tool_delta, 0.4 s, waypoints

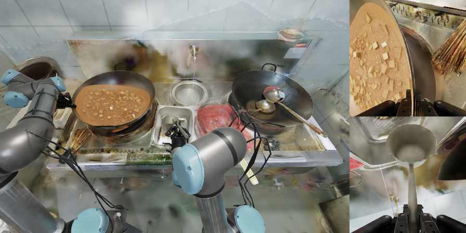R 19 718 535, -3 6 100, -97 -26 -2, 16. L -616 720 667, 43 88 22, -80 48 -36, 8. Camera 965, 0 77 63, 100 0 0

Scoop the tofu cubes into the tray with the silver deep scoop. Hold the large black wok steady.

R507496499499495499484 L500500500500500500492
